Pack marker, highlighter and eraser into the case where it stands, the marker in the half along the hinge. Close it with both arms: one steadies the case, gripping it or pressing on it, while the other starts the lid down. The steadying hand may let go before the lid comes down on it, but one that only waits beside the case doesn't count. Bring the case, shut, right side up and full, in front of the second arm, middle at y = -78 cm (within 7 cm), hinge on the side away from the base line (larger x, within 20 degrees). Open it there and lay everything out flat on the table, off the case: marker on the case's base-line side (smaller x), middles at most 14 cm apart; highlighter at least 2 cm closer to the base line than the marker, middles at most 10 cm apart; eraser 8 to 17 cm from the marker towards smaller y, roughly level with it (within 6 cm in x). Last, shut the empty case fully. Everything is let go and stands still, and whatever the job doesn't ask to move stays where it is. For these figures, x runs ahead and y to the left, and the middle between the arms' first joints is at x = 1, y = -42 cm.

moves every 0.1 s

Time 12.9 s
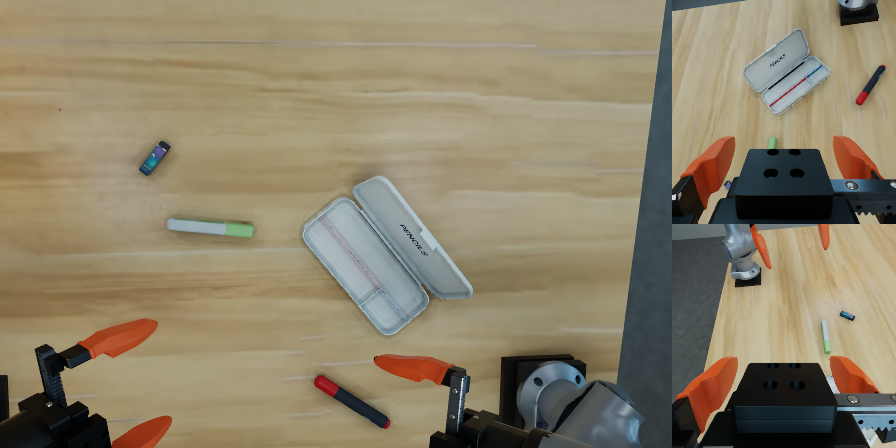C600 R520608195427569503491495401091 L474613204566572518495480598091

R504499506500503500500 L508510493500503503500
R507497513501505501500 L516520486500506505500
R511495520502508502500 L527533476499509508488
R514494523502509502500 L532541470499511511488
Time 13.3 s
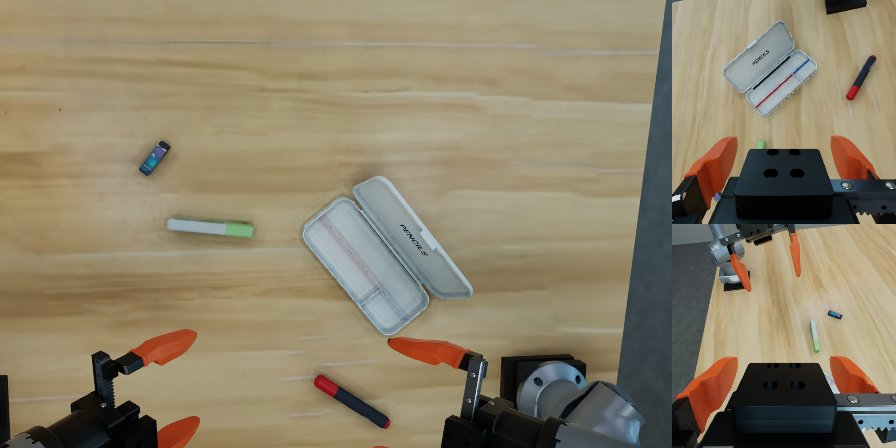C600 R523607202427567511482496402091 L483625197560579511508480598080

R516495523501510501500 L535546466499513512485
R516495522501510501500 L536545467499513512491
R512495517501508501500 L536545467499512512487
R509496513501506501500 L536545467499512512491
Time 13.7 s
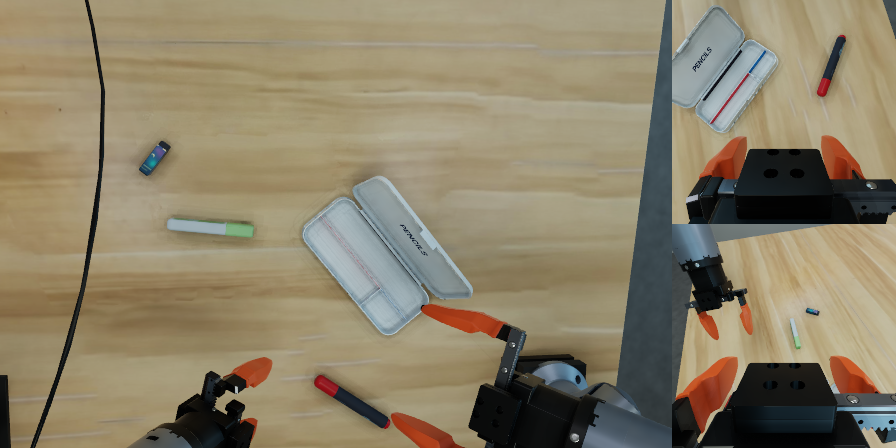C600 R528606208428567518473496404091 L496640186549587501525485596067

R505497507501503501500 L536545467500513512487
R502498503 L535546468500513512492
L535546467499512512488
L535546467499512512491
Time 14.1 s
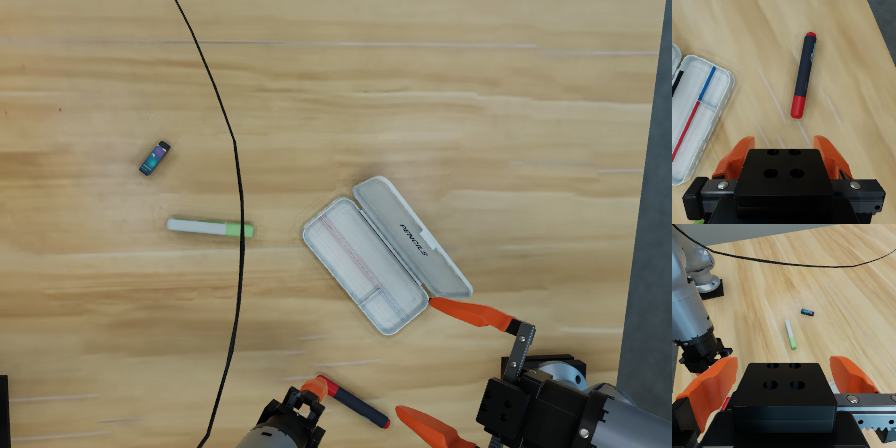C600 R528605209428566520471497404091 L511658174533594493543492590052

L534544468500512511488
L533543470500512511492
L525533477500509509492
L518525483499506506495
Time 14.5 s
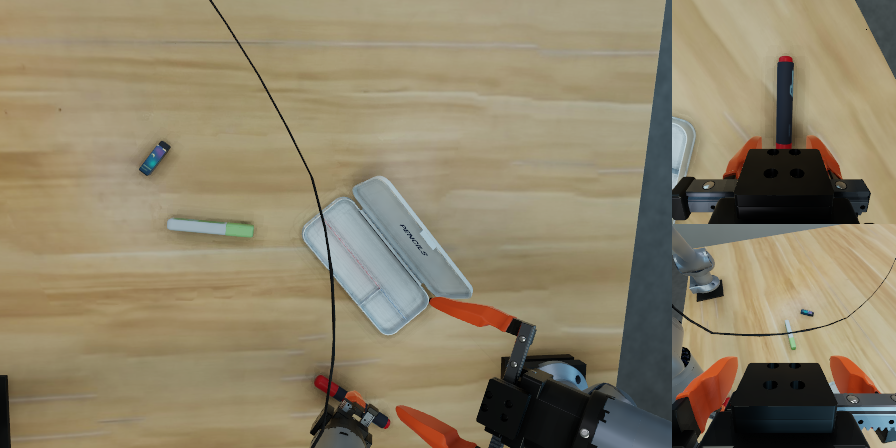C600 R528605209428566520471497404091 L522672164519597488556499583040

L510512491500503502500
L503505497
hold
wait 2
L502509498
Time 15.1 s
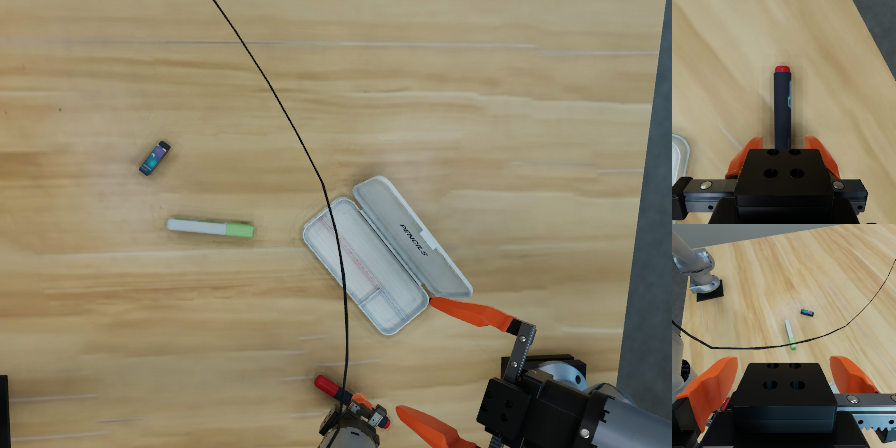C600 R528605209428566520471497404091 L524675163518598488557500582039

L503517497
L501520497
L501518497
L501511498
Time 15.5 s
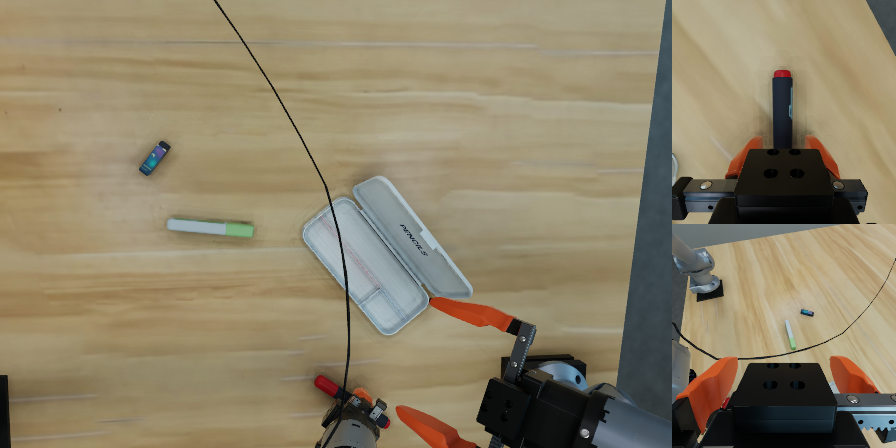C600 R528605209428566520471497404091 L525682162518598488558500582039

L500505499
hold
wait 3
L500502500
L501502500
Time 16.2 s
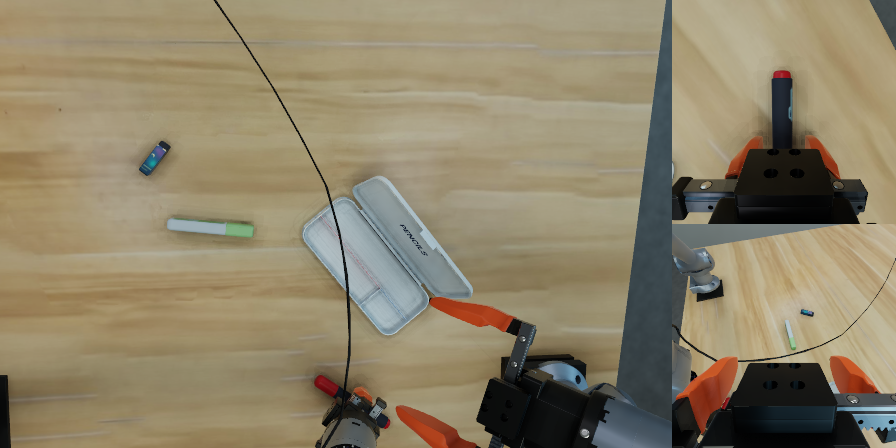C600 R528605209428566520471497404091 L525682162518598488558500582039

L500503500
L500503500
L500503499
L499503499
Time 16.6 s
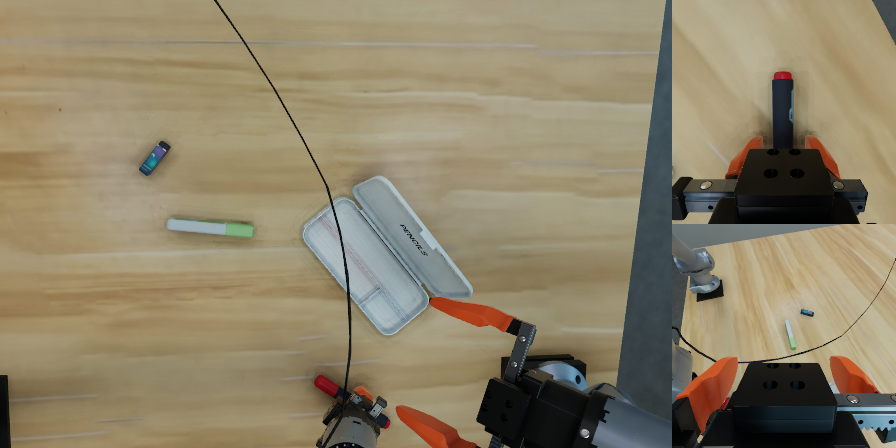C600 R528605209428566520471497404091 L526683162518598488557499582039

L499503499
L500500500
hold
hold
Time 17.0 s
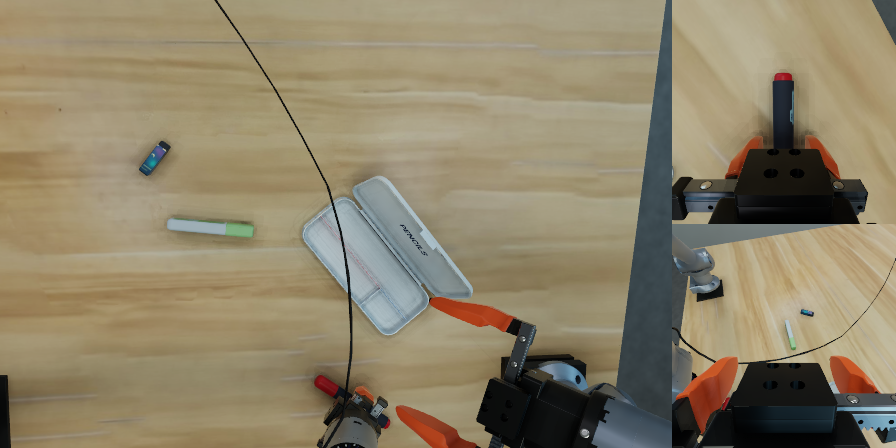C600 R528605209428566520471497404091 L526683162518598488557499582039

hold
hold
L498499500500500500470
L497497501500500500470
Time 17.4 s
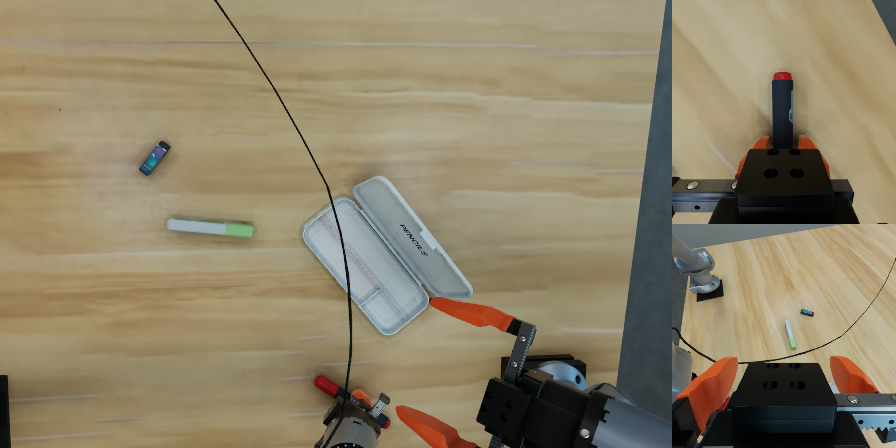C600 R528605209428566520471497404091 L525683162518598488557500582023

L497498501500500500482
L499498500500500500491
L500499500500500500491
L501499500500500500491
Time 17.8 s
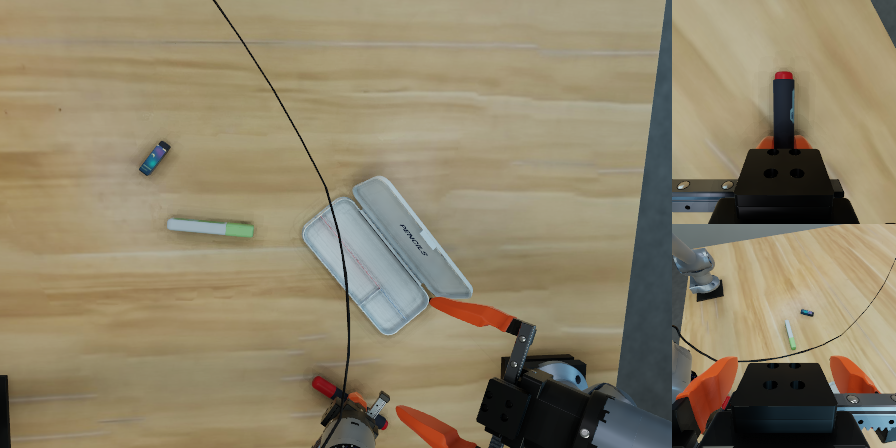C600 R528605209428566520471497404091 L525682162517598488557500582018

hold
hold
hold
R507502495500501500500 L499489506
R515503489500502500500 L499478512
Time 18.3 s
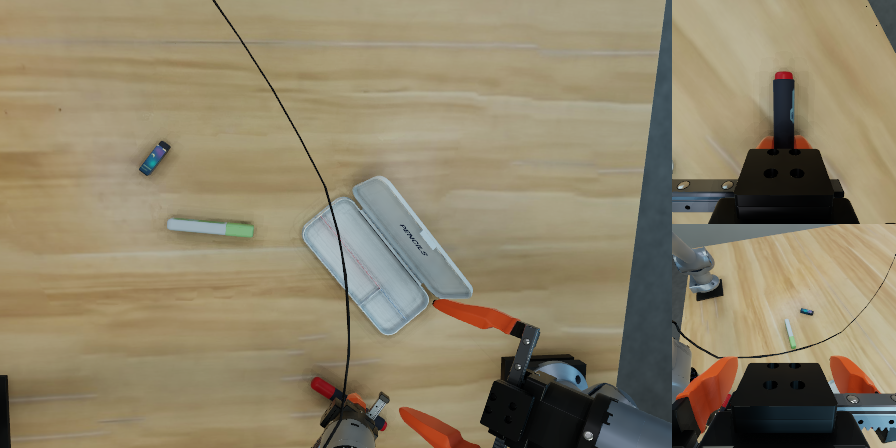C600 R530606208428566521470497405091 L524680162517598488558500582018

R521505484500503500500 L506473531502504497490
R524507482500504500500 L510476546503507495490
R524508480500504500500 L512484558504507495490
R523509480500504500500 L513491561505507495490
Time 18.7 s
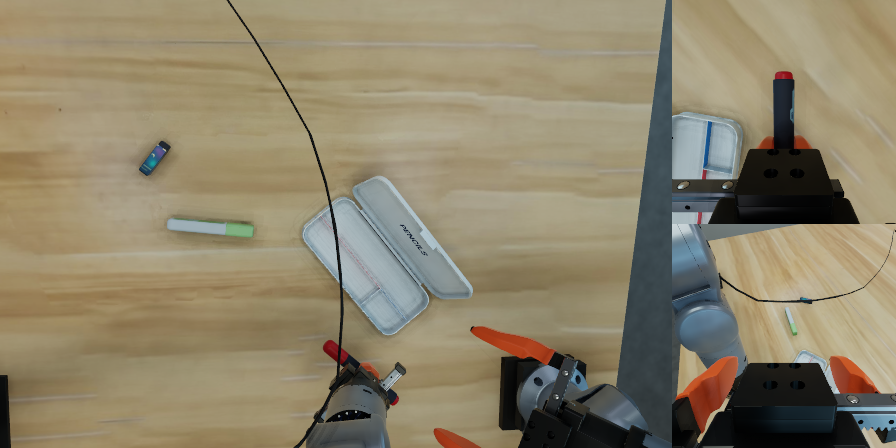C600 R540609201429566524465497406091 L528672181522597491567492574018

R518508485500503500500 L512498562505507495490
R514506489500503500500 L512502561504508495490
R507503495 L511505558504507495490
R502501498 L510508555504505496490
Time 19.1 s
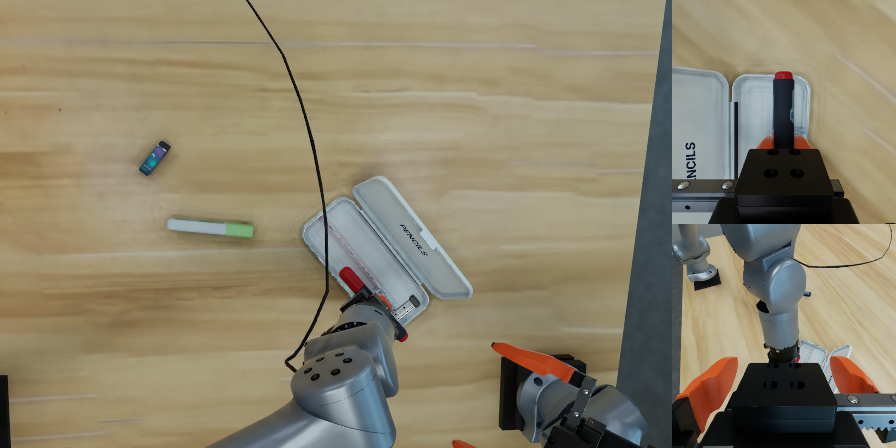C600 R544611197429566526463497407091 L532672205527596495574482565018

L508507542503504497490
L505507530501503498490
L502504514
L500502506
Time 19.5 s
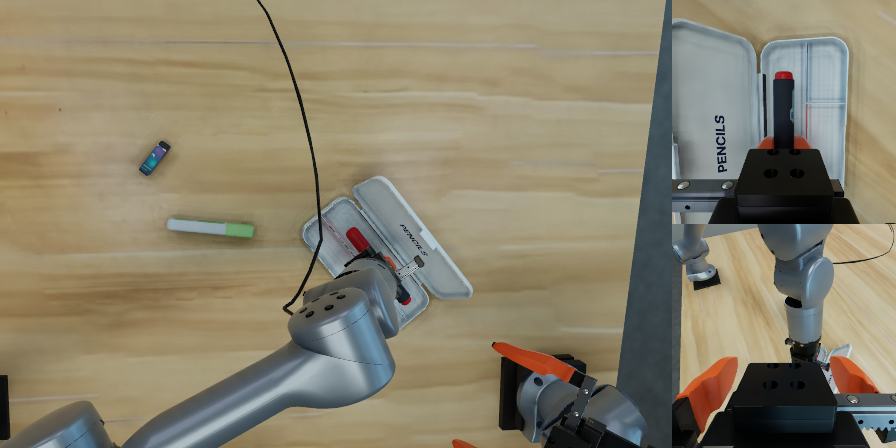C600 R544611197430566526462497407091 L533674215530595496576479562018

hold
hold
L502508501
L504516501
L504518500
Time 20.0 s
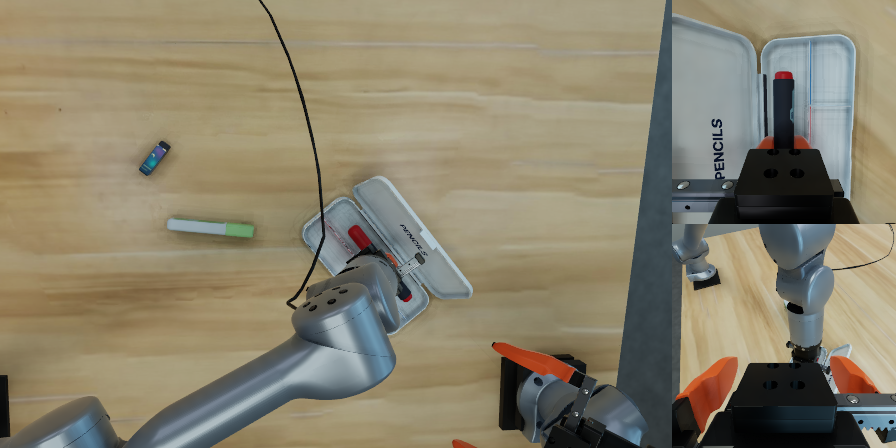C600 R544611197430566526462497407091 L534678215530595496576479562018

L503516500
L502509500
L500503499
L501499499500499500514
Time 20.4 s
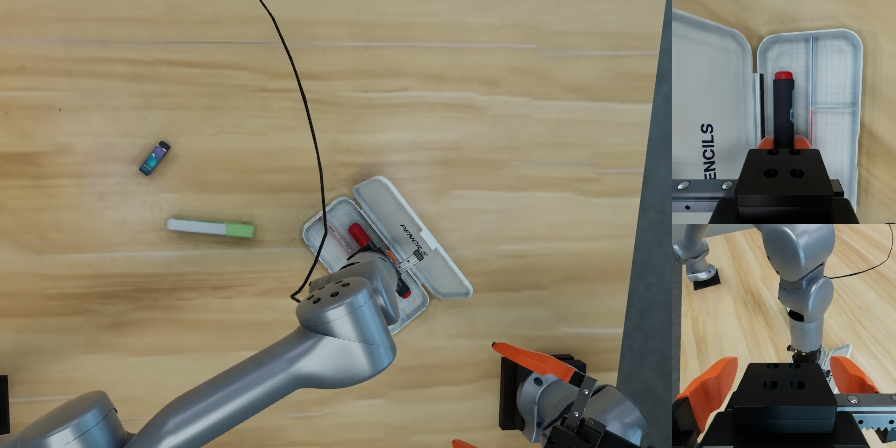C600 R544611197430566526462497407091 L535681215529595496576479562019

L501499499500499500508
L500499500500500500505
hold
hold
hold
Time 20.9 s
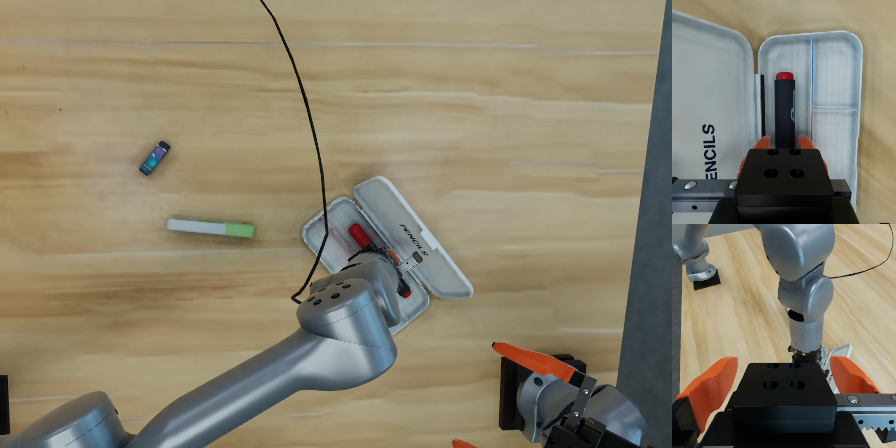C600 R544611197430566526462497407091 L535681215530595496576479562025

L495485501
L491470501
L490467506501497498500
L487474509500493498500
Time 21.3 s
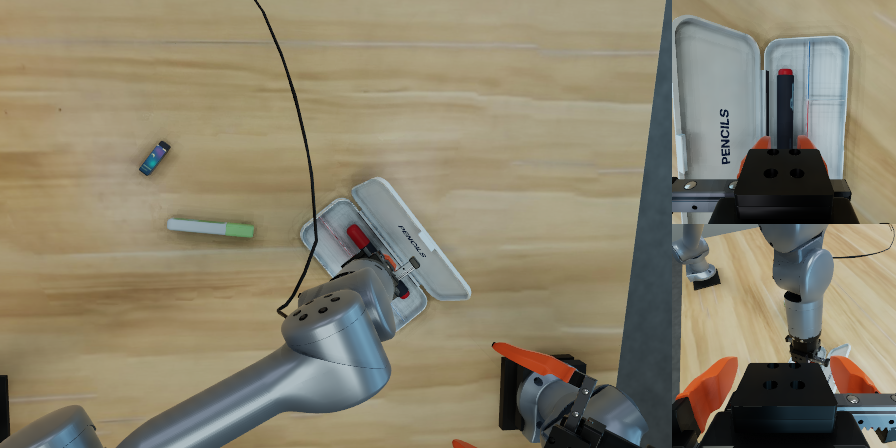C600 R544611197430566526462497407091 L531672215530595496574479564025

L480486511499486498500
L478493513499482497500
L461497518498473496500
L449497525497464495500
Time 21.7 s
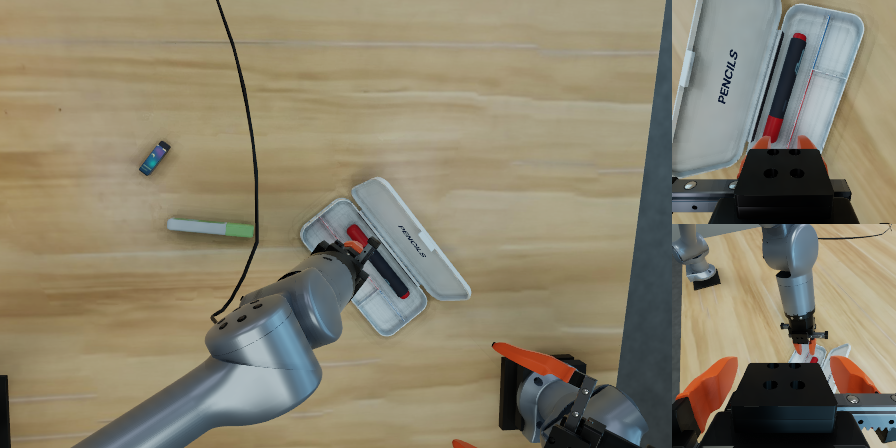C600 R544611197430566526462497407091 L519670221535594505547478585025

L438497529497461495505
L437497531497461494505
L435499531497462494500
L435500531497462495500
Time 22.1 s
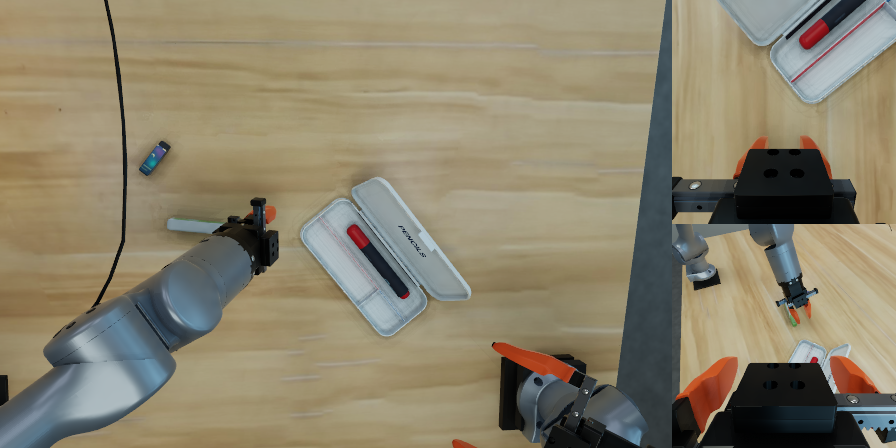C600 R544611197430566526462497407091 L493670232535591521492481598029

L435503531497461495500
L436505531497461494500
L438508529497462494505
L440509529497463495505
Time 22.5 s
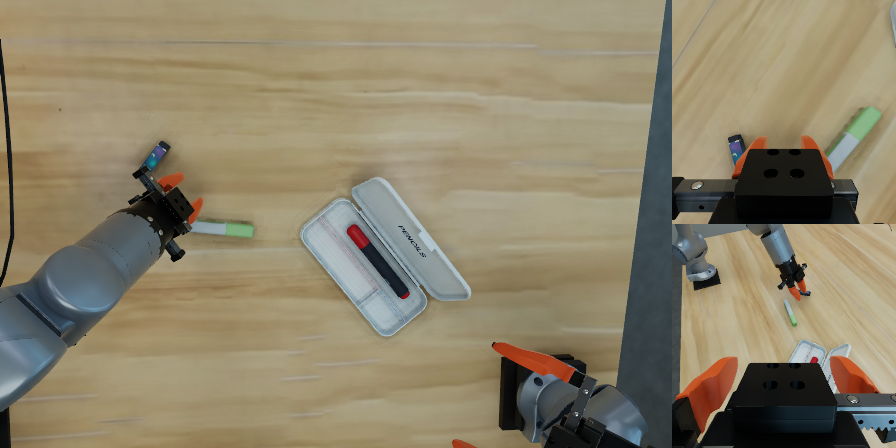C600 R544611197430566526462497407091 L468672243526590534439488578032

L453508522498472496500
L466506517499480497500
L483503509499490499500
L495500504500497500500
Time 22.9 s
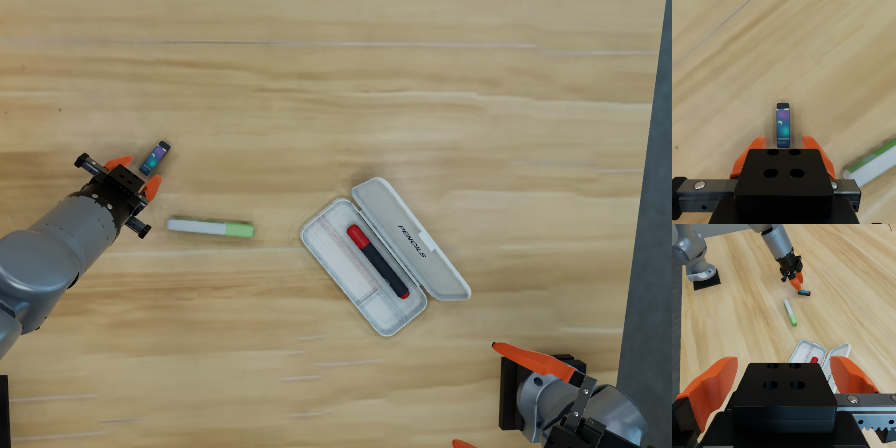C600 R544611197430566526462497407091 L456675247520590538422491562033

hold
hold
hold
L502509504500501499500
L504518508500502499500
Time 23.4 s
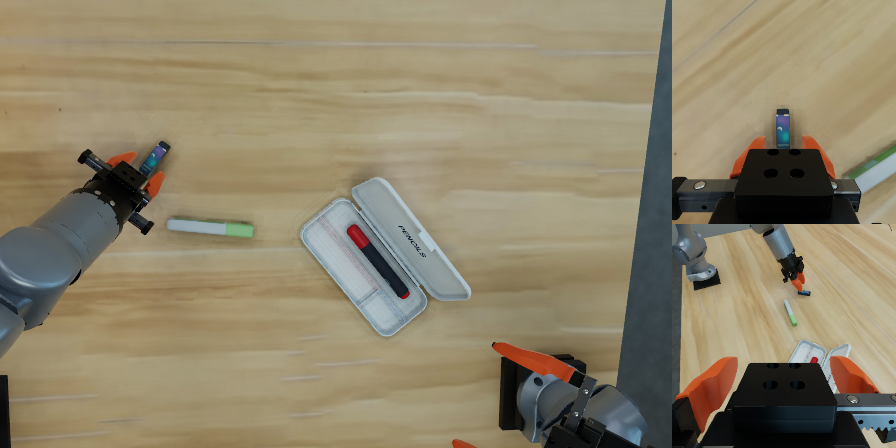C600 R544611197430566526462497407091 L457676249522590539422492563033

L502522507
L502520507
L501512504
L499505501
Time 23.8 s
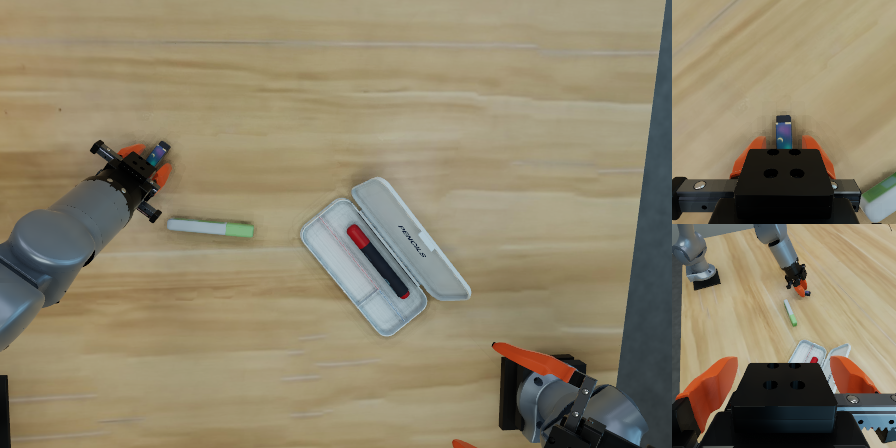C600 R544611197430566526462497407091 L458682251521590538423492563033

L500500500500500501473
L500499500500500501474
L500499500500500500485
L500500499500500500493
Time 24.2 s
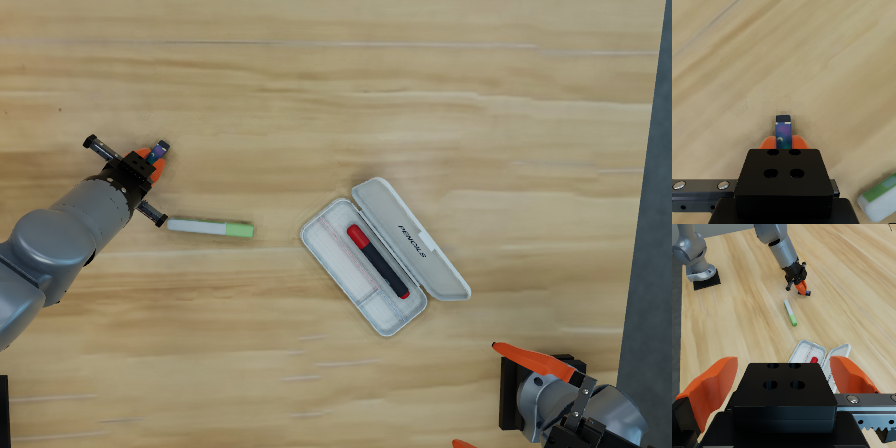C600 R544611197430566526462497407091 L458682251521590538423491563014

L500500500500500500493
L500500500500500500493
L502490494
L504481488
L514479485501510499490
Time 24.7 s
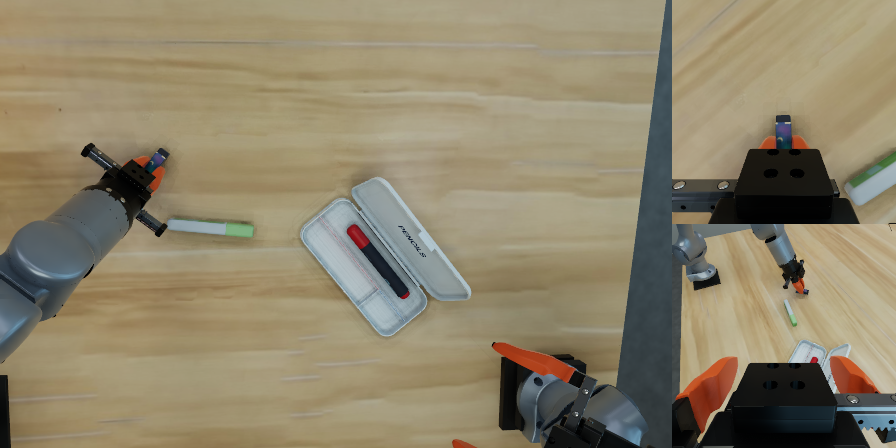C600 R544611197430566526462497407091 L459678248522590537425491565014

L521482484501518499490
L534481475500526500490
L547479468500531500490
L554483464500534499490
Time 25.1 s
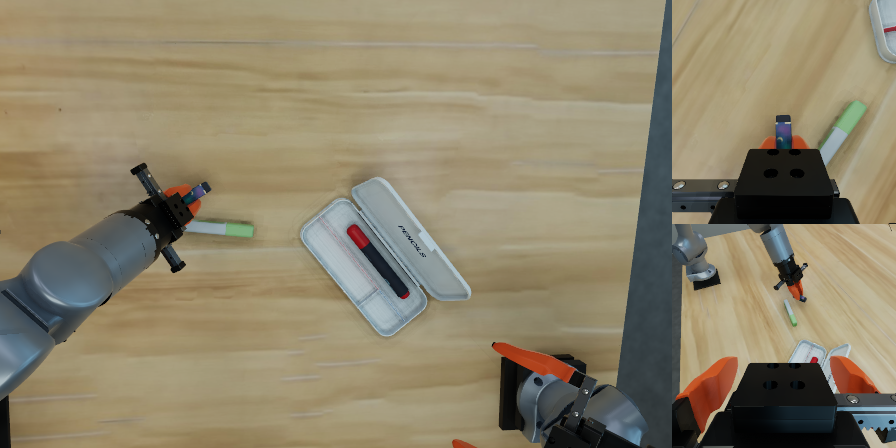C600 R544611197430566526462497407091 L475671237535590526455491589014

L554488462500535499490
L553495461500535500490
L554498461500535500490
L555501460500535500490
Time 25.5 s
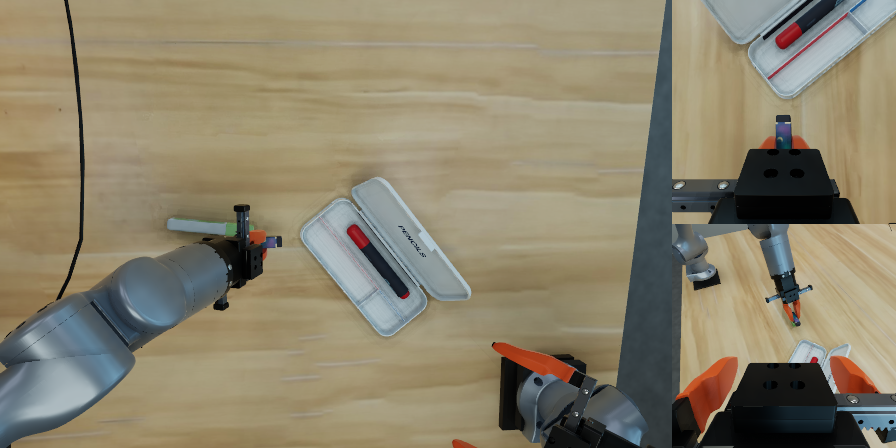C600 R544611197430566526462497407091 L497668222543590505506491599014

L555502460500534500490
L554506460500534500490
L554509461500535500490
L551513462500533500490
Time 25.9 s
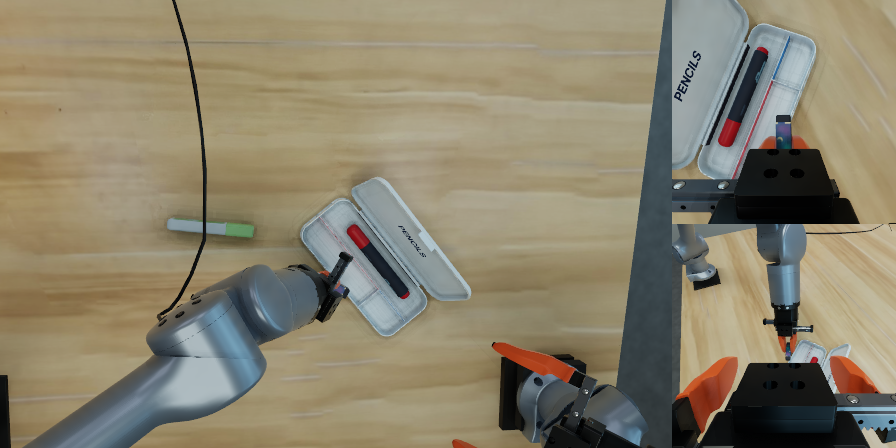C600 R544611197430566526462497407091 L519670207540590484553491584014

L550515464500531500490
L538513472500524500490
L528511480500517500490
L513506491500508500490
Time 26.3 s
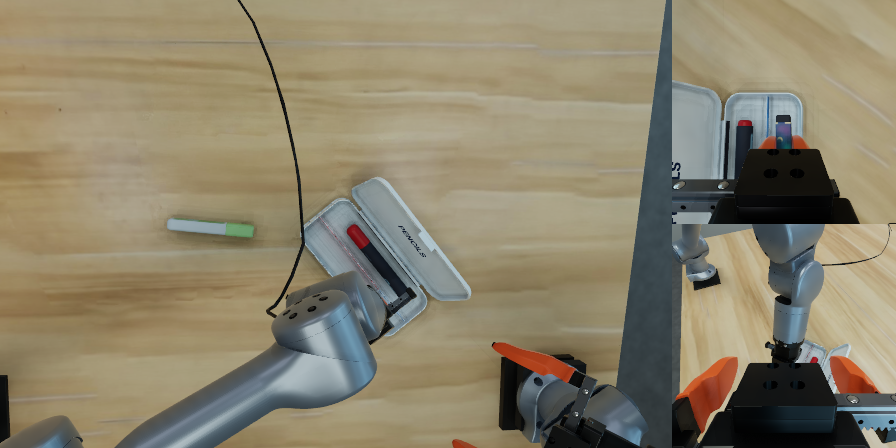C600 R544611197430566526462497407091 L533674198533590473576491564014

L505503497
hold
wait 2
L503507497
L505514494
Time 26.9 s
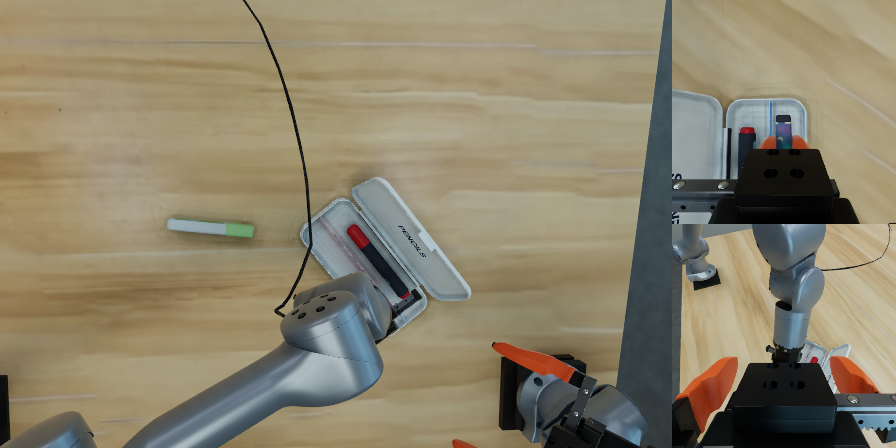C600 R544611197430566526462497407091 L534676197534590472577490563014

L504518492
L504516494
L502509497
L500503498
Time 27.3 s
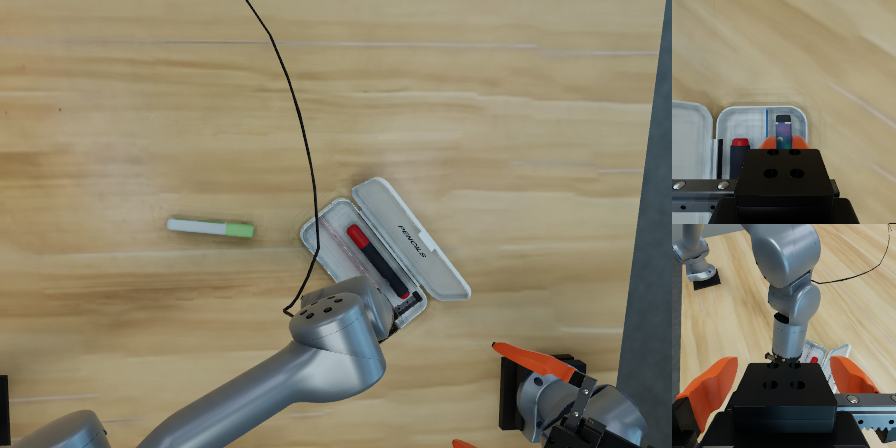C600 R544611197430566526462497407091 L536680196534590472577491563014

L499501499500501501514
L499501499500501501508
L500500500500500500505
hold
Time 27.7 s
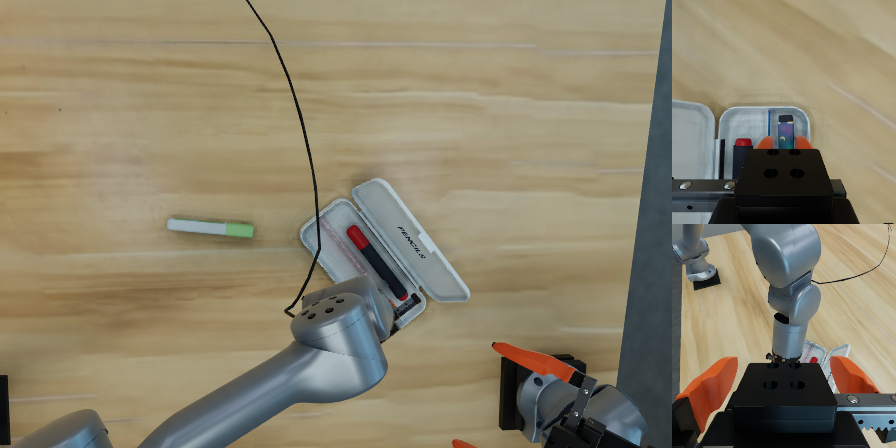C600 R544611197430566526462497407091 L536680195534590472577491563020

hold
hold
L495489504
L491476508
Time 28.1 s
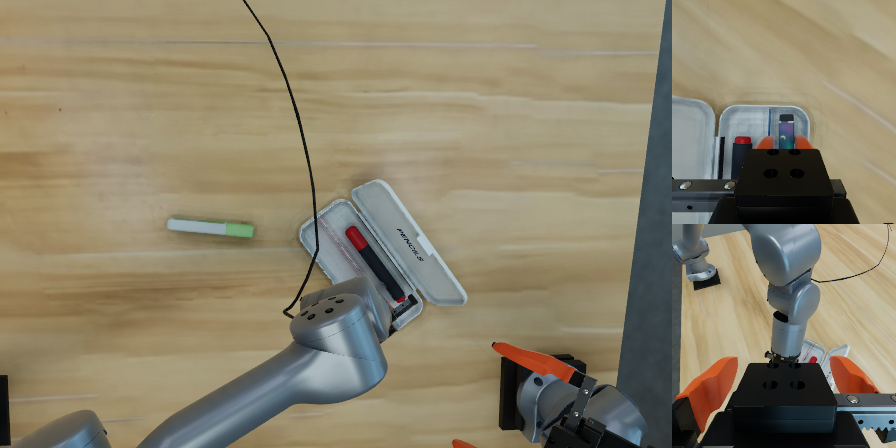C600 R544611197430566526462497407091 L534679195532590471578492563020

L479471518500494499500
L467473525501489500500
L452482530502482502506
L447488533502478502506
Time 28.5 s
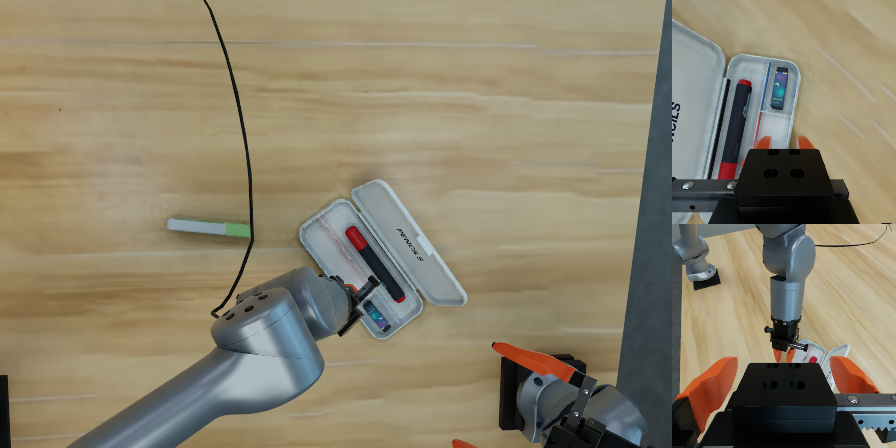C600 R544611197430566526462497407091 L519671204535591479564493576024

L441494533502477502507
L443495534502477502500
L443497532502477503505
L444497533502476502500
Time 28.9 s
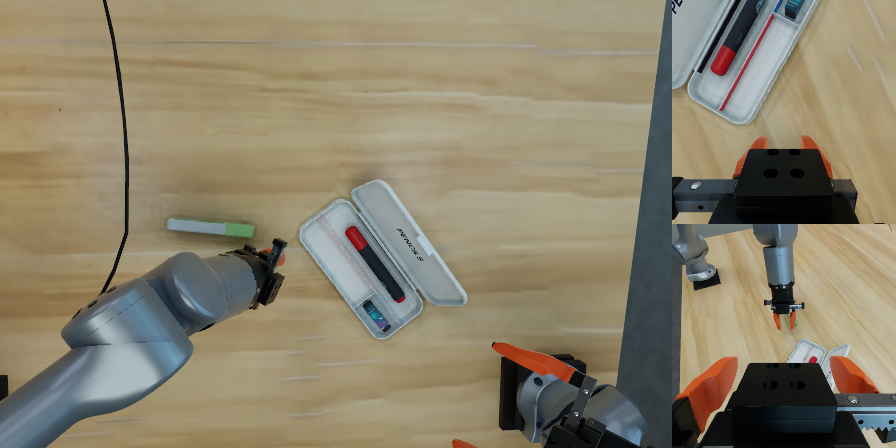C600 R544611197430566526462497407091 L495671216535593493536493593030

L445501531502478502505
L447505531502480502500
L461507523502485501500
L473507517501489501500
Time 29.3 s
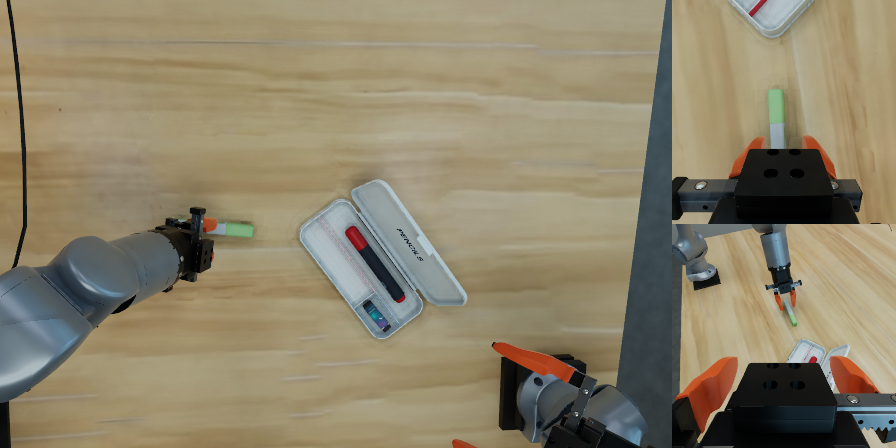C600 R544611197430566526462497407091 L476674225532595504513492599034

L487504509501494500500
L496500505
L500498501
L501498502
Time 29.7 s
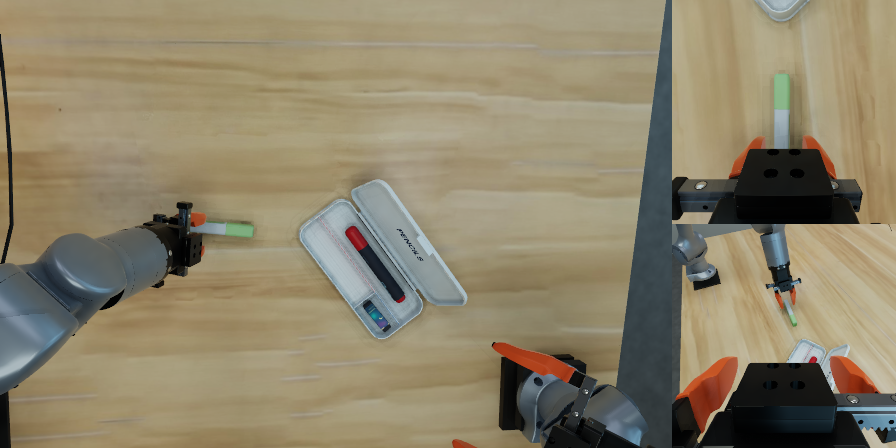C600 R544611197430566526462497407091 L474675226532595505509492599034

L501498502
L501498502
L501498501
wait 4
L502507501500501500500
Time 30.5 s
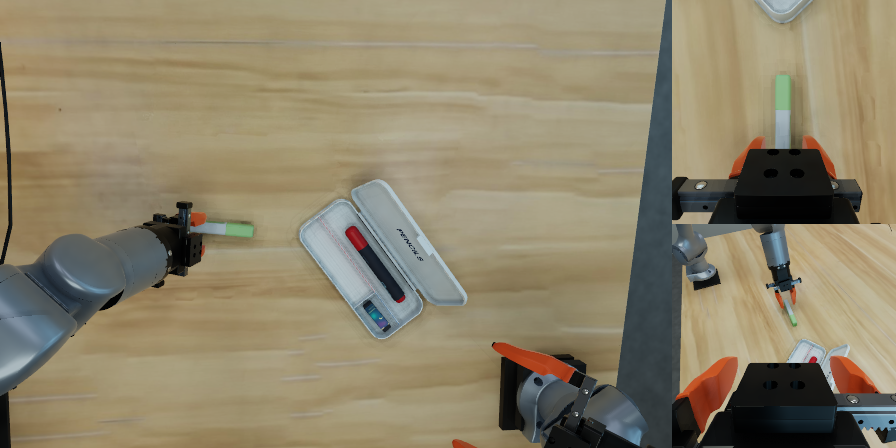C600 R544611197430566526462497407091 L474675227533594506509491599034

L505514502
L504518500
L503516498
L502510497
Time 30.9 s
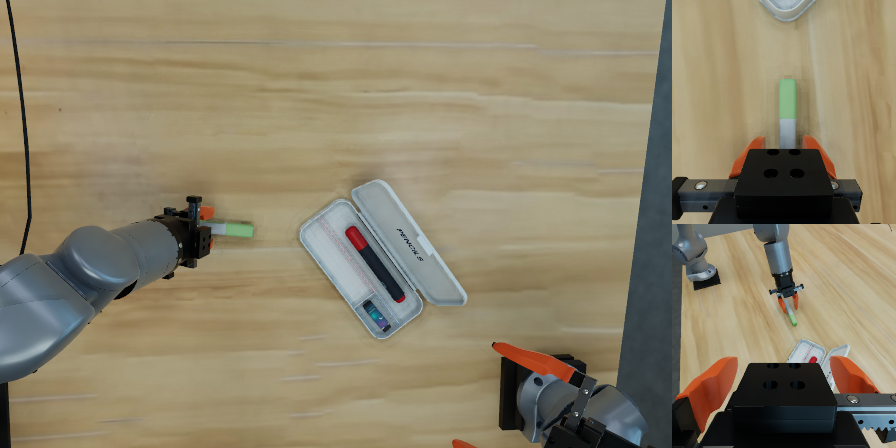C600 R544611197430566526462497407091 L476680228533594506509491599034

L500504497
L500501498499501500473
L500500498499501500473
L499500499500501501484
